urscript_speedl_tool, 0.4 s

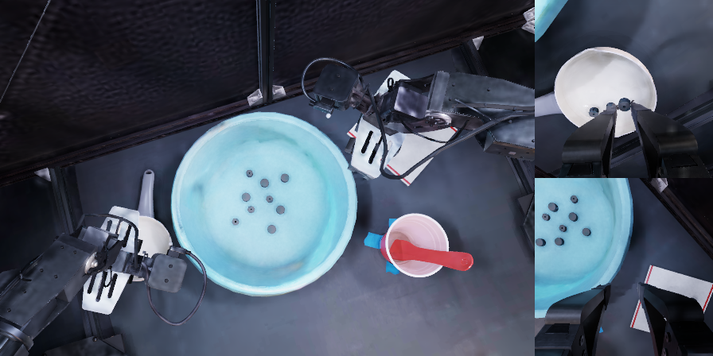R 141 606 188, -22 97 10, 45 1 89, 29. L -231 689 -1, -1 100 -3, -20 -3 -98, 12. Camera 751, 0 98 20, 100 0 0

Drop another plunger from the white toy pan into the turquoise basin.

speedl(in_tool([-0.170, 0.158, 0.037, -0.03, 0.01, 0.12]), a=5) # right
rq_move(130) # right
speedl(in_tool([0.123, -0.066, -0.124, 0.00, 0.00, 0.01]), a=5) # left
rq_move(255) # left
